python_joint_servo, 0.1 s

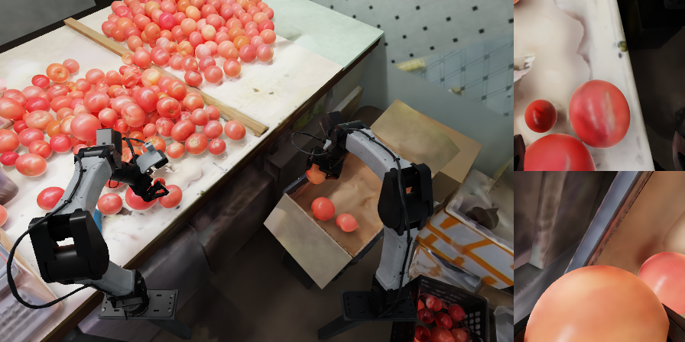R joints 16 116 97 -60 -11 36, 405 -192 92, 12 24 -97, -30 -92 -26, 67. L joints 10 86 68 -56 28 56, 324 321 145, 32 -42 -85, -77 -64 3, 97. Camera -165 27 923, 57 -2 -82, 0 -100 2
right.servo_j([0.287, 2.032, 1.689, -1.048, -0.196, 0.627])
right.gripper.move(0.067)
left.servo_j([0.179, 1.507, 1.188, -0.978, 0.495, 0.973])
left.gripper.move(0.097)

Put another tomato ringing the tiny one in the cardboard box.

right.servo_j([0.263, 2.056, 1.727, -1.172, 0.002, 0.672])
right.gripper.move(0.065)
left.servo_j([0.272, 1.504, 1.205, -1.072, 0.374, 1.009])
left.gripper.move(0.098)
